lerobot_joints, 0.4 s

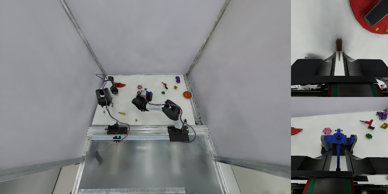R joints 63 115 75 -6 66 43, 336 32 117, 94 -17 -30, -17 -99 1, 45. L joints 10 130 100 -46 -5 -15, 450 387 16, 23 12 -97, 43 -90 -1, 22. Camera -146 2 970, 49 1 -87, -1 -100 -2
{"right_j1.pos": 62.8, "right_j2.pos": 115.1, "right_j3.pos": 74.6, "right_j4.pos": -5.7, "right_j5.pos": 66.1, "right_j6.pos": 43.1, "right_grip.pos": 52, "left_j1.pos": 9.9, "left_j2.pos": 129.7, "left_j3.pos": 99.7, "left_j4.pos": -45.9, "left_j5.pos": -4.6, "left_j6.pos": -14.8, "left_grip.pos": 25}

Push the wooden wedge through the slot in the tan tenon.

{"right_j1.pos": 62.8, "right_j2.pos": 115.1, "right_j3.pos": 74.6, "right_j4.pos": -5.7, "right_j5.pos": 66.1, "right_j6.pos": 43.1, "right_grip.pos": 52, "left_j1.pos": 9.9, "left_j2.pos": 129.7, "left_j3.pos": 99.7, "left_j4.pos": -45.5, "left_j5.pos": -4.2, "left_j6.pos": -15.0, "left_grip.pos": 0}
